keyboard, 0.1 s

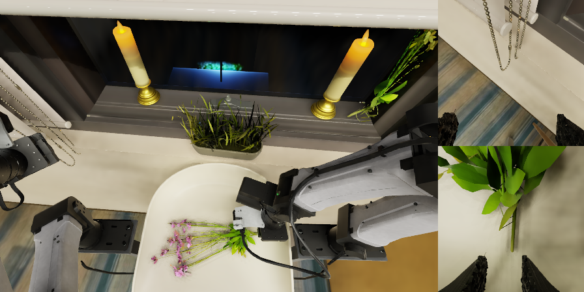R 122 624 112, -7 99 -12, -1 12 99, 28. L -421 390 221, -39 72 57, 83 0 56, 74. Camera 573, -1 84 54, 100 1 0

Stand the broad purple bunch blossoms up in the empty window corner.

R> a1 f2 s1
